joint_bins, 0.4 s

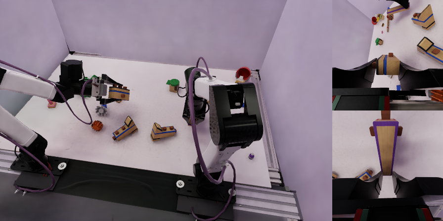R joints 17 77 47 -36 8 18, 263 -238 67, 42 0 -91, -4 -100 -1, 31. L joints -22 78 30 27 50 61, 300 76 144, 29 -93 -23, -73 -5 -69, 59. Camera -346 -219 727, 70 11 -71, 15 -99 0

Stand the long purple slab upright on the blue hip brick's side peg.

141 127 120 162 115 135 54 128 128 128 128 128 128 127
